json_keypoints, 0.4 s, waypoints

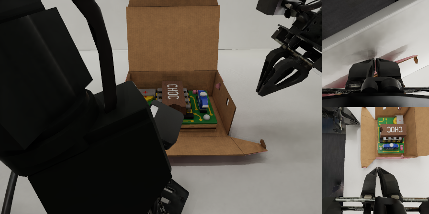R 214 -197 126, 0 47 -88, 100 1 0, 0. L 96 54 21, 70 13 -70, 23 89 40, 0. Camera -110 -3 320, 80 2 -60, 2 -100 -1
{"right": {"points": [214.2, -252.9, 232.1, 203.7, -196.9, 126.0, 223.7, -196.8, 125.9]}, "left": {"points": [12.1, 37.9, 104.5, 98.6, 62.8, 24.6, 94.1, 45.0, 16.6]}}

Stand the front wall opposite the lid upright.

{"right": {"points": [217.4, -255.2, 231.1, 205.5, -198.7, 125.5, 225.5, -198.3, 125.3]}, "left": {"points": [40.4, 39.3, 98.1, 127.0, 66.4, 19.0, 122.6, 48.7, 10.7]}}
